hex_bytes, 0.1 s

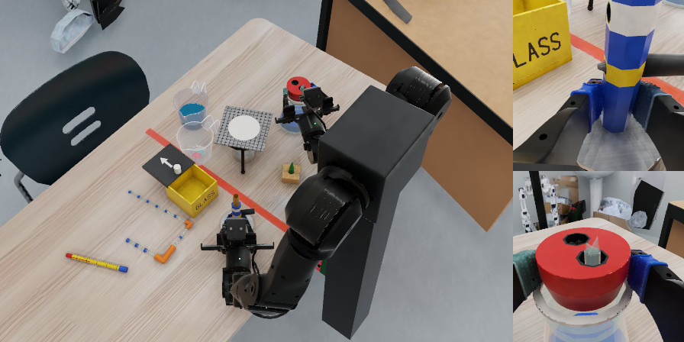R 116 1081 987, -26 0 97, 97 -1 26, 62. L -39 1171 656, -2 20 98, 100 0 2, 22. Camera 1206, 1 83 56, 100 -1 0

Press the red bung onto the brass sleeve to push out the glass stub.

8048028007FD80E7F212C80080A8017FD80B7F6FFF
